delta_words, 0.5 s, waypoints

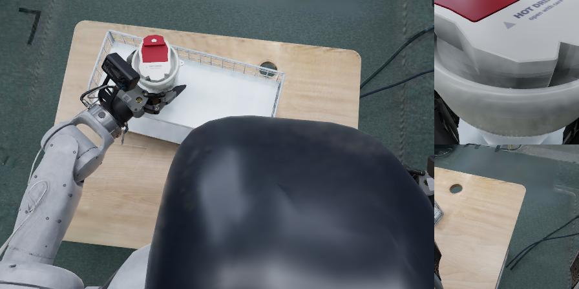R 393 861 193, -17 27 95, 98 0 18, 121. L -106 857 350, 68 10 72, 73 1 -69, 96. Camera 1147, 0 98 22, 100 0 0

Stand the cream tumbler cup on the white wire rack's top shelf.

L down 6 away 1 tipaway 0 close 34
